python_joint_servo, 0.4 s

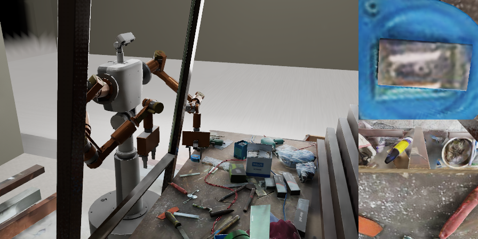R joints 139 -36 -108 -115 90 121 -121, 342 -454 174, 0 0 -100, -2 100 0, 84. L joints 21 103 -25 -65 -59 80 -5, 453 -81 39, 5 -24 -97, -97 -23 1, 53. Camera 934 -1678 875, -32 88 -34, 94 34 0
right.servo_j([2.422, -0.625, -1.883, -2.013, 1.566, 2.112, -2.108])
right.gripper.move(0.084)
left.servo_j([0.369, 1.796, -0.441, -1.142, -1.023, 1.396, -0.088])
left.gripper.move(0.053)

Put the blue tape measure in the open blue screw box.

left.servo_j([0.284, 1.700, -0.508, -1.192, -1.042, 1.483, -0.343])
left.gripper.move(0.042)
